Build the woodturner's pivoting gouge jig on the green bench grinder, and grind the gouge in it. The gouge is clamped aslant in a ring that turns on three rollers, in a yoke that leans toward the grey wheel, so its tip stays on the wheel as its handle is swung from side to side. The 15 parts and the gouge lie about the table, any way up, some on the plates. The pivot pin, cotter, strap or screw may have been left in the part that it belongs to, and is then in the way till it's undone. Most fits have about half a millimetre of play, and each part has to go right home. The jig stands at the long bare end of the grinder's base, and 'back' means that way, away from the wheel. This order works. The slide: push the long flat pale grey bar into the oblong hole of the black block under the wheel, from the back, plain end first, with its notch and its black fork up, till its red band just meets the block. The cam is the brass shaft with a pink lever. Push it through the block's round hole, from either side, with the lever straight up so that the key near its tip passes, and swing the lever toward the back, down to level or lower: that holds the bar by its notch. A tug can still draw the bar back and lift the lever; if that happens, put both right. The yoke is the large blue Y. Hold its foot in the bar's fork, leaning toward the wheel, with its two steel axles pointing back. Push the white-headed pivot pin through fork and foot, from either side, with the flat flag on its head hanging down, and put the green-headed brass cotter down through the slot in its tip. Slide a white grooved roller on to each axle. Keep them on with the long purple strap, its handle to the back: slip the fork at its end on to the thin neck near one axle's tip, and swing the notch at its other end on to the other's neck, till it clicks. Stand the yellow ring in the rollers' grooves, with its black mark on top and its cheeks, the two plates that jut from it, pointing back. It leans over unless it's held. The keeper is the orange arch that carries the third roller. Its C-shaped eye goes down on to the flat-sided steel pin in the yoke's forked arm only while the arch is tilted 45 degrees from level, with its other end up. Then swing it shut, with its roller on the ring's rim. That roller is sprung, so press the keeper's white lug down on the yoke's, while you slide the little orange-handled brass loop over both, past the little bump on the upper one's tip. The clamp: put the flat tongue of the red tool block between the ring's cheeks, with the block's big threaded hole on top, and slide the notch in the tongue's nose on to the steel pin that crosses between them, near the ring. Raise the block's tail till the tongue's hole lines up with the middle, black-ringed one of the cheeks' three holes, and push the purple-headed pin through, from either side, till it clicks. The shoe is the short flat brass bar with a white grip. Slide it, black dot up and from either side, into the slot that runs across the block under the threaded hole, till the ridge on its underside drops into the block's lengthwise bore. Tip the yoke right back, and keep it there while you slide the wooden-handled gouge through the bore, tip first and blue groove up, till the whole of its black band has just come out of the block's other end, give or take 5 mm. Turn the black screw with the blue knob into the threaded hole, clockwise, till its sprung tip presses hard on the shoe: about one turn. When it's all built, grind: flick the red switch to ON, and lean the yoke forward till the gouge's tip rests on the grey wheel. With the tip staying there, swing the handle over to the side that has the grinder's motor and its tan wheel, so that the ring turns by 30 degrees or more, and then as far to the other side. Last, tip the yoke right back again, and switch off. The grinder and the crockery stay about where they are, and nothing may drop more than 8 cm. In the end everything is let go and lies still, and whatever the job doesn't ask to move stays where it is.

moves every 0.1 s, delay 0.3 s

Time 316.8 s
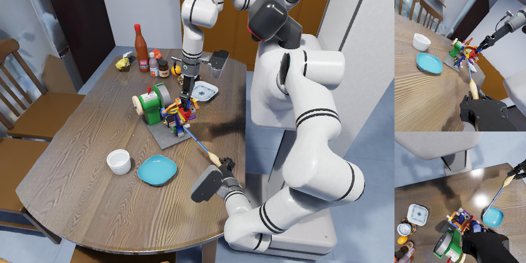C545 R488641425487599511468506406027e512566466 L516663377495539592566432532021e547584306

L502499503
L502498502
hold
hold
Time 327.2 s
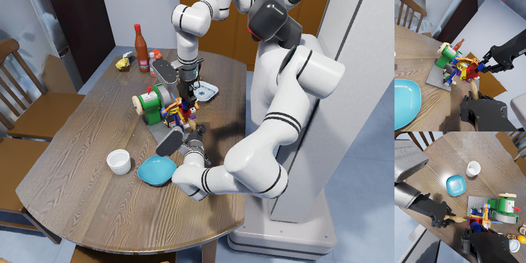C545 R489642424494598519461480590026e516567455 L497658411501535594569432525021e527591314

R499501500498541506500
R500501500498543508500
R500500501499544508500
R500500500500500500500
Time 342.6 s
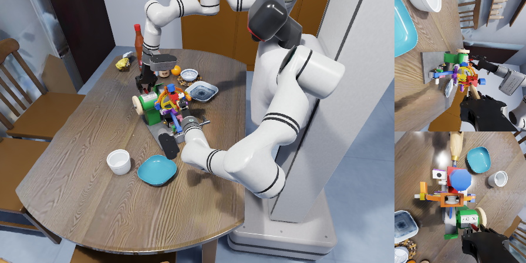C545 R443654464473596504417479448031e511575487 L486644428479526594480405522021e528592315

L505500503493499512490
L505501504493500512490
L505501504494500512490
L506502504494499513490
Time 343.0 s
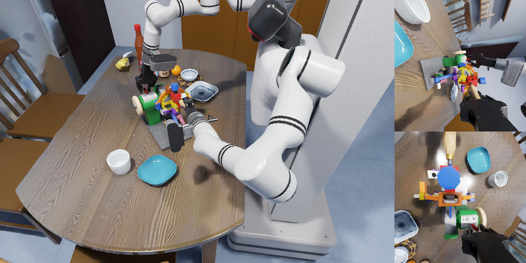C545 R443654464473596504417479448031e511575487 L489644429473532591497405532021e532594313

L506502504493499512490
L505502504493499512490
L505502504493500512490
L506503504494500512490
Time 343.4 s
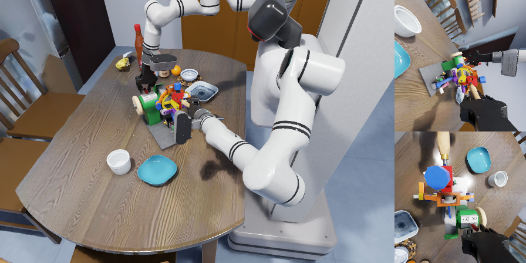C545 R443654464473596504417479448031e511575487 L491645431466535587513410542021e537598313

L506504504494499512490
L504502503497499507490
L503501503497500506490e502507504
L503502504495500509490e502508505
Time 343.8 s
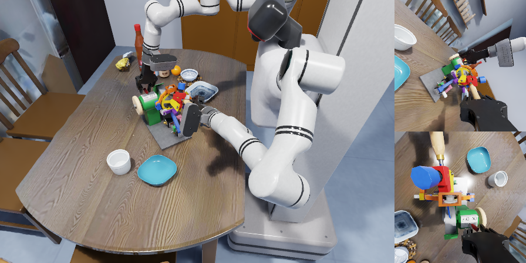C545 R443654464473596504417479448031e511575487 L494647432459537583529419551021e540603314

L503502504496500508490
L503502503497500507490
L504503503496500509490
L503502502497500507490
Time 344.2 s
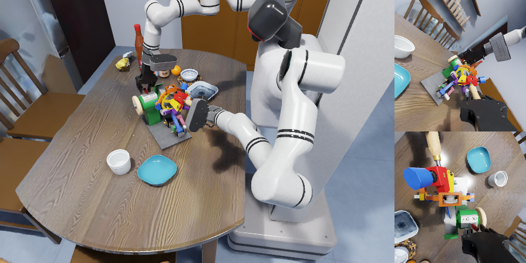C545 R443654464473596504417479448031e511575487 L495648433455538581537426556021e543607316

L502501502498500504490
L501500502
L501499502
hold
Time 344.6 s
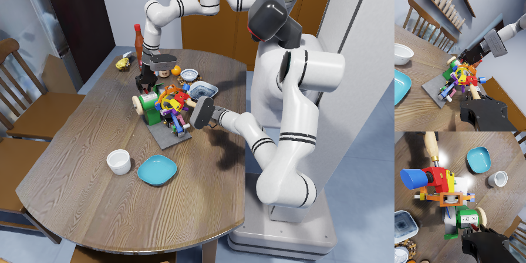C545 R443654464473596504417479448031e511575487 L496649434452538579543431559021e546610317

L501499500
L500500500
hold
hold
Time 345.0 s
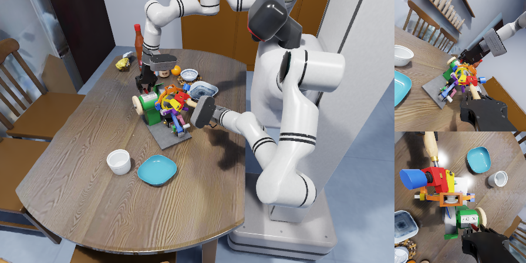C545 R443654464473596504417479448031e511575487 L496649434451538579543432559021e546610317

hold
hold
hold
hold
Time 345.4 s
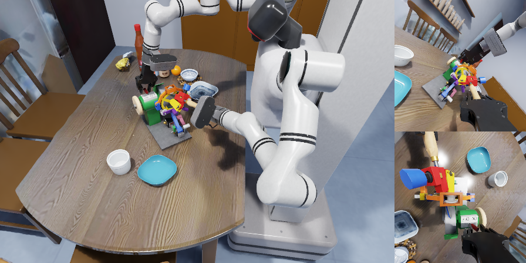C545 R443654464473596504417479448031e511575487 L496649434451538579543432559021e546610317

hold
hold
hold
L502501495505500500490
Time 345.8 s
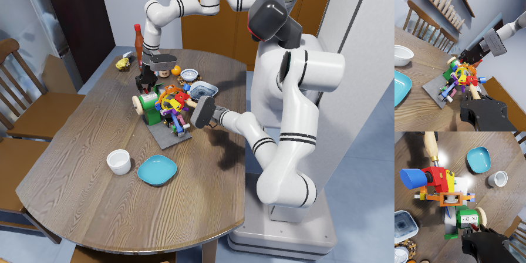C545 R443654464473596504417479448031e511575487 L496649434451538579543432559021e547610317

L504503489510500500490
L505503486512501498490
L505502488512501496490
L503501489511502494490
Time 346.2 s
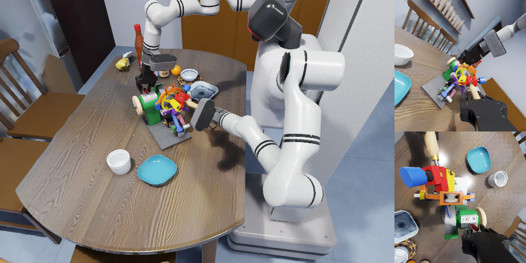C545 R443654464473596504417479448031e511575487 L496650431452531582543426553021e555611317

L502500490512502493490
L501500489512502494490
L501501490512503493490
L500501490511503493490
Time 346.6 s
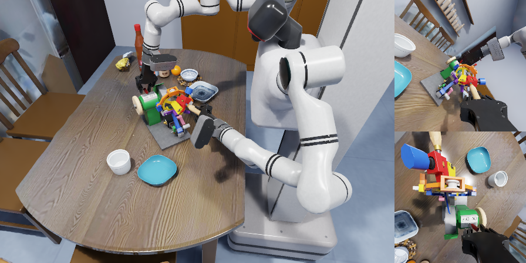C545 R443654464473596504417479448031e511575487 L497651426456521587537416539021e566612319

L500501490511503494490
L500502490512503494490
L499502490512504494490
L498502490511504495490
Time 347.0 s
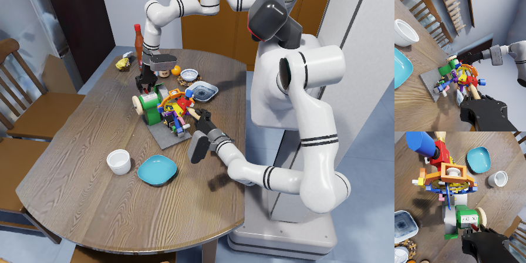C545 R443654464473596504417479448031e511575487 L497652422460512591531408526021e566614320

L498502490511504495490
L498503490511504494490
L498503491511505494490
L498504491511505495490
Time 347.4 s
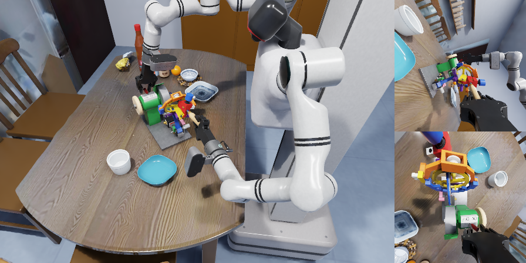C545 R443654464473596504417479448031e511575487 L497654417466501594523403509021e560618324

L498504492511505495490e473516524
L498504493510505495490
L498504495509504496490
L497502497506503498490
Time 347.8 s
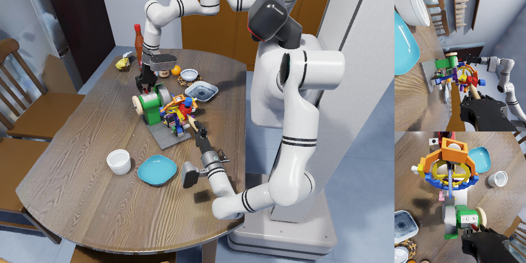C545 R443654464473596504417479448031e511575487 L497656413472489595514401493021e551623330

L498501499504502499490
hold
hold
hold
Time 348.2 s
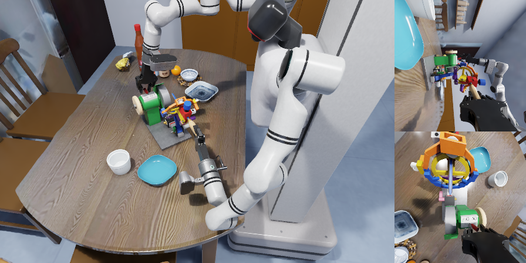C545 R443654464473596504417479448031e511575487 L496658411476482595509402483021e542627339

hold
R516500509
R532500519
R521501520
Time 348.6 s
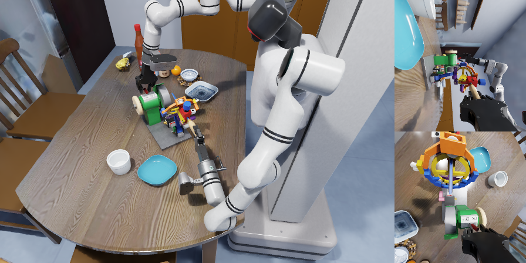C545 R443654464473596504417479448031e511575490 L496658411476481595509402483021e539627342

R506503513
R499501504
R500501502
R498501500
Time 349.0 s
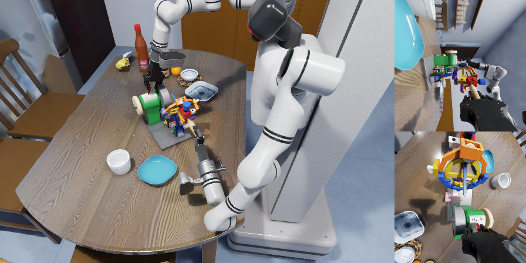C545 R450654468473596504417478448032e513575498 L496658411476481595509402483021e539627342

R495501498
R494501496
R494500494
R497500496
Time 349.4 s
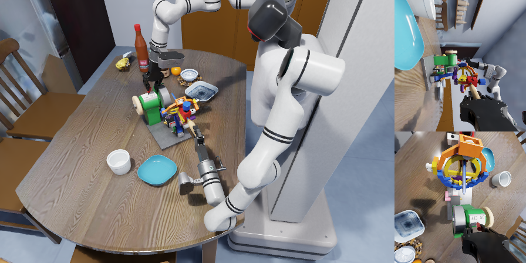C545 R449654468473596505417479449031e512575497 L496658411476481595509402483021e539627342

R499500496
R500500497
R500500498
hold
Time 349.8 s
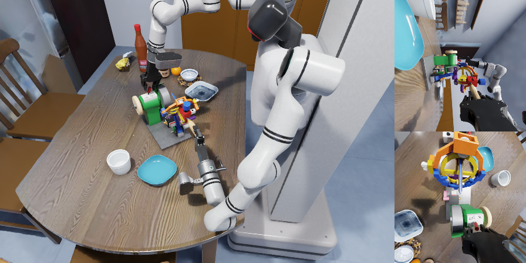C545 R448654468473596505417479449031e512575495 L496658411476481595509402483021e539627342

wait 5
L500499500500500500514
L500499500500500500512
L500500499500500500510
L500503499
hold
hold
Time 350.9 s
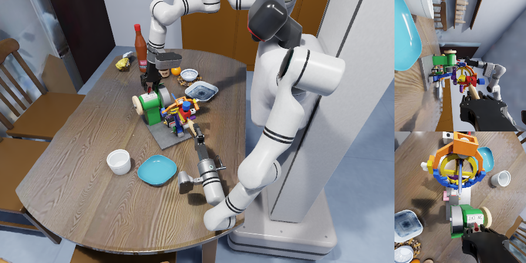C545 R448654467473596505417479448031e512575495 L496657411476480595510402482031e539627342

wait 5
R501490500 L509502495
R501480499 L518504489
R500474501 L523504486
R501475502 L522503488
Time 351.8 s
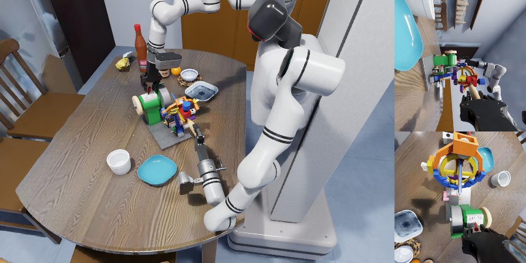C545 R448653467473596504417479448031e512574495 L497657411476480595510402482031e540627341

R501485502 L514501492
R501487501 L512499493
R502486502 L512497493
R501485501 L513499492
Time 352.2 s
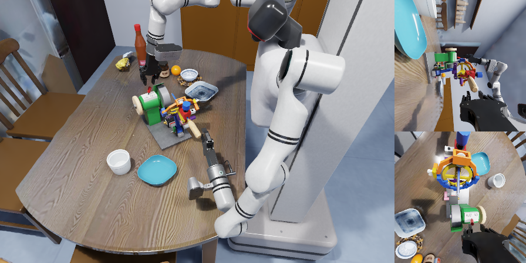C545 R448645466473596504417479448031e512570495 L505659406476481595510402483031e545627339

R501491502 L508499495
R501493501 L506499496
R501493502 L505498497
R501492501 L506498496
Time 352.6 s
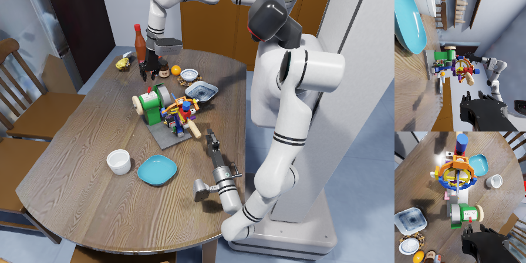C545 R449640466473596504417479448031e512568495 L509657404476480595510402482031e549626335

R501492501 L506498496
R501494501 L505499497
R501495502 L504499497
R501495502 L505498497
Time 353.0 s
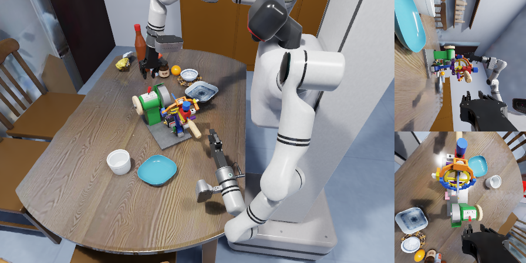C545 R450638466473596504417479448031e512566495 L511656403476480595510402482031e552625333

R501496501 L504498498
R500498501 L502500499
R500499502
R500499502
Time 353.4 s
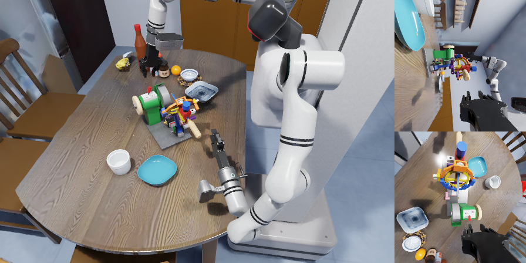C545 R450636466473596504417479448031e512565495 L512655402476480595510402482031e554624332

R500499502
hold
hold
hold
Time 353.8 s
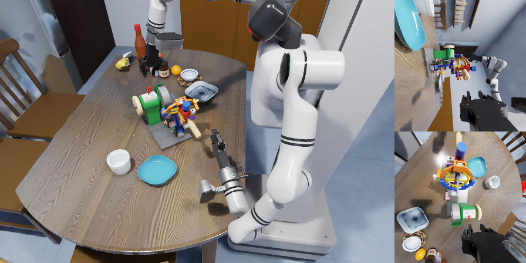C545 R450636466473596504417479448031e512565495 L512655402476480595510402482031e554624331

hold
hold
hold
hold
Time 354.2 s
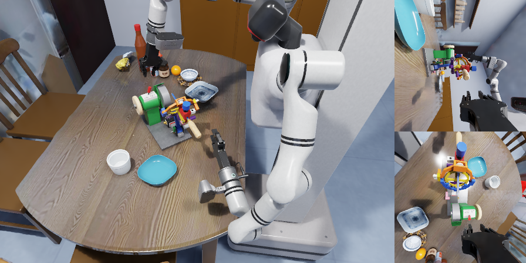C545 R450636466473596504417479448031e512565495 L513655402476481595510402482031e554624331

hold
hold
hold
hold
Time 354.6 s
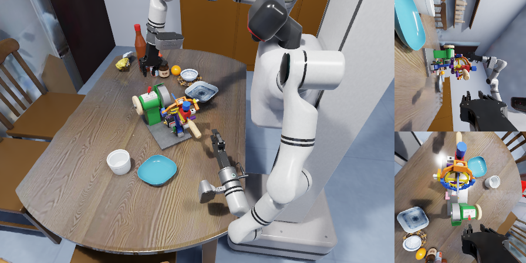C545 R450636466473596505417479448031e512565495 L513655402476481595510402482031e554624331

hold
hold
hold
hold
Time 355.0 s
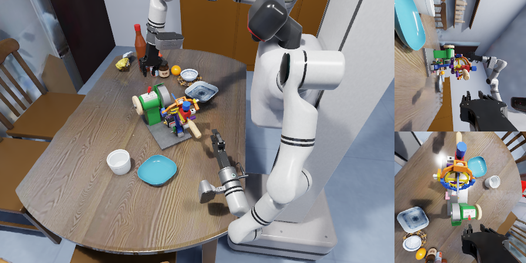C545 R450636466473596505417479448031e512565495 L513655402476481595510402482031e554624331

done
